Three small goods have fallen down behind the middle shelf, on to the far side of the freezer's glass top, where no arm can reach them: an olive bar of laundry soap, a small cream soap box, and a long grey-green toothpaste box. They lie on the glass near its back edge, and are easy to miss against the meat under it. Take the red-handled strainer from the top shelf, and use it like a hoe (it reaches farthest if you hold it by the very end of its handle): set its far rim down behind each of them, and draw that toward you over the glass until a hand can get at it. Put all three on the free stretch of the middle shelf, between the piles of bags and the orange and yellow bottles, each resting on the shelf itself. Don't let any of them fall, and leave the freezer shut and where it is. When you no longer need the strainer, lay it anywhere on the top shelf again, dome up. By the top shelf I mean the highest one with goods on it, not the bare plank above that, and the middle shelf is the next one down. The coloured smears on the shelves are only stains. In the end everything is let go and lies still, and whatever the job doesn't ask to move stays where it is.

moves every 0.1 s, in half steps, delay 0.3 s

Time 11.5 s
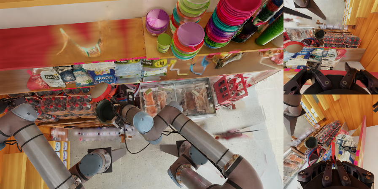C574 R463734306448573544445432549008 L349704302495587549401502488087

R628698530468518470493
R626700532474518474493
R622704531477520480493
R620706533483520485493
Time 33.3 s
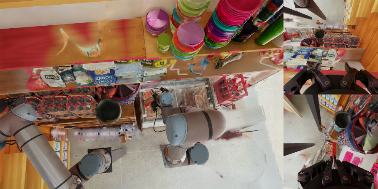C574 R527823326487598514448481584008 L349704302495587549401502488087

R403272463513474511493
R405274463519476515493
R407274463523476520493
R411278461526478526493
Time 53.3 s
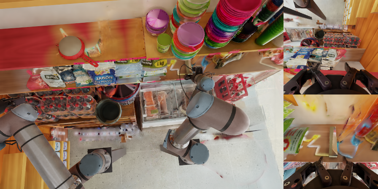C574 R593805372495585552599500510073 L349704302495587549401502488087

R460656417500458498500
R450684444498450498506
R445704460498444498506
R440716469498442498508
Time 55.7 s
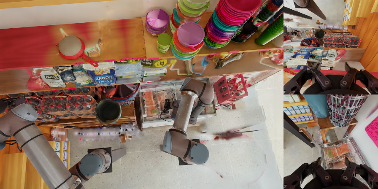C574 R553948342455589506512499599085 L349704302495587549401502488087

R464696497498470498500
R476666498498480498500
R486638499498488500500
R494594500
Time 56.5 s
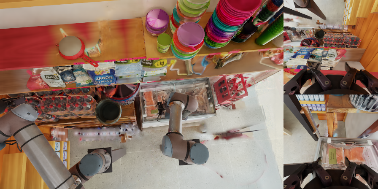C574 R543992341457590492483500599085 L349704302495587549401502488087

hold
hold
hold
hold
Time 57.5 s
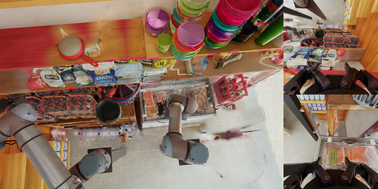C574 R543995341457590492483501598085 L349704302495587549401502488087

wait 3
R494520500
R488540499500498500500
R480566495
R471588492500494500500
R471592492
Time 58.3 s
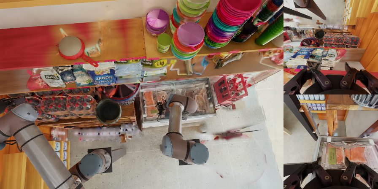C574 R543995342457590492483500599085 L349704302495587549401502488087

R473592492
R477576490
R481564491
R487542491
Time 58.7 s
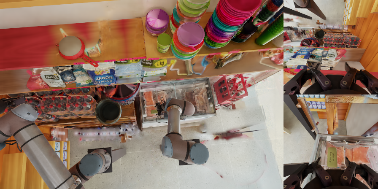C574 R541999342457590492481500598085 L349704302495587549401502488087

R490526493
R494514494500500500460
R496506494500500500460
R496502494500500500460
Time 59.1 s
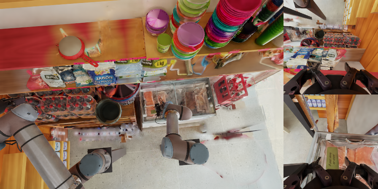C574 R539999341457590492480500598085 L349704302495587549401502488087

R496498496
R496498496500500500460
R498498496498500500460
R498498500500500500460
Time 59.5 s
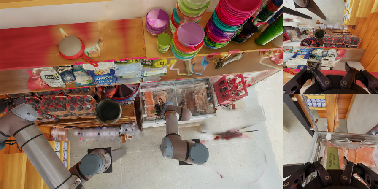C574 R538999341457590492481500598067 L349704302495587549401502488087

R500498500500500500460
R500498502500500500460
hold
R500474502
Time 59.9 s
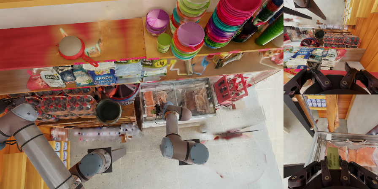C574 R538999340457590491481500598045 L349704302495587549401502488087

R500452502
R504412500500502500490
R508378501500506500490
R520342500500516500490
R532316500500528500490
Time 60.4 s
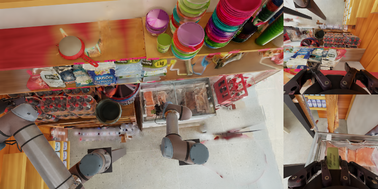C574 R538999341457590491481500598045 L349704302495587549401502488087

R542294501500538500490
R550280502500546500490
R556272502500550500490
R560268501500554500490
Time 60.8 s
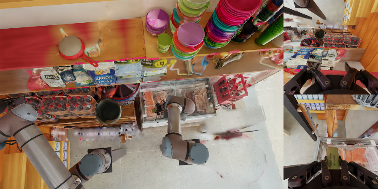C574 R540993341457590494486500599045 L349704302495587549401502488087

R560266501500556500490
R562266501500556500490
R562266501500556500490
R562266503500556500490
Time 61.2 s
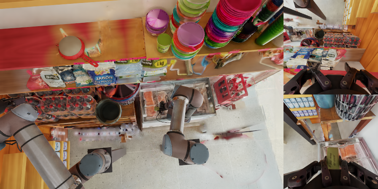C574 R546967341457590503506500600045 L349704302495587549401502488087

R562266503500556500490
R562266503500556500490
R562266501500556500490
R562268501500556500490
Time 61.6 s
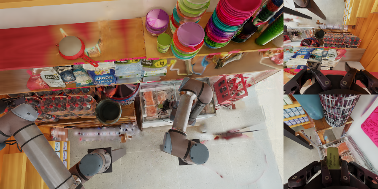C574 R553938342458590513529500596045 L349704302495587549401502488087

R562268501500554500490
R558268500500554500490
R554268502500552500490
R550266502500550500490
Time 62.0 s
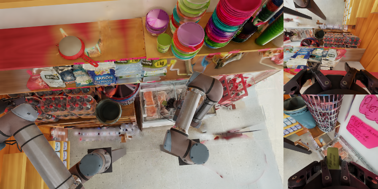C574 R561910342463590522551500586045 L349704302495587549401502488087

R544266503500548500490
R540266503500546500490
R534266503500544500490
R530266502500542500490
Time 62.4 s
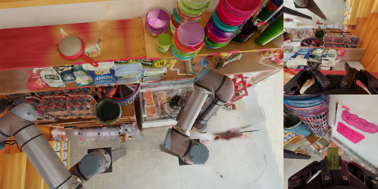C574 R567882343468590529568500573045 L349704302495587549401502488087

R524266504500538500490
R518266503500536500490
R512266503500534500490
R506266504500532500490
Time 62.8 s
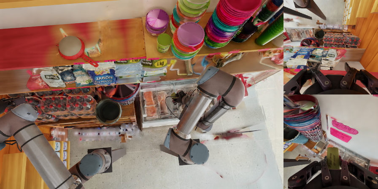C574 R572853344474590535581500559045 L349704302495587549401502488087

R502268506500530500490
R499270510500530500490
R497304540500536500490
R495338570500540500490
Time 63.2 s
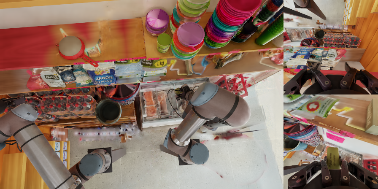C574 R574825345480590538588500547045 L349704302495587549401502488087

R489400618500548500490
R484452657502552500490
R482494685502546500490
R479522699502538500490
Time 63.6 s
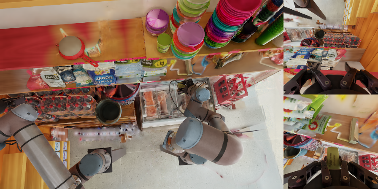C574 R574801349485590541594500534045 L349704302495587549401502488087

R480538683502526500490
R482546663500516500490
R487550615500508500490
R492552576
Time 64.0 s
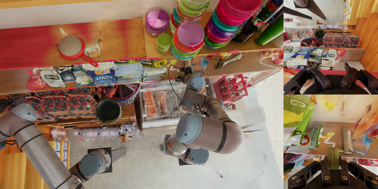C574 R572797370493590543599500515045 L349704302495587549401502488087

R497546544
R498538524
R501526512
R501516508
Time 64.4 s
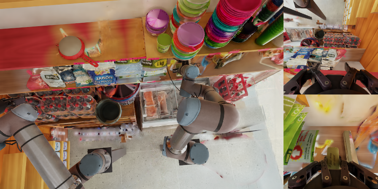C574 R570803385495590543599500510045 L349704302495587549401502488087

R502510504
R502506504
R502504504
R502502502
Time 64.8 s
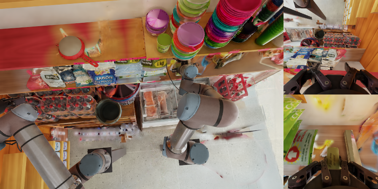C574 R570807387496590543599500510045 L349704302495587549401502488087

hold
hold
hold
R500498500500500500518
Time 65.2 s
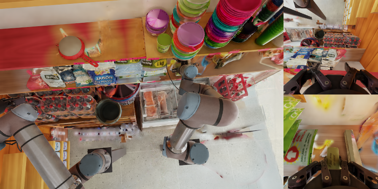C574 R570807387496590543599500510045 L349704302495587549401502488087

R500498500500500500518
R501494492500500500518
R501490486500500500518
R504476450500500500518
R506464418
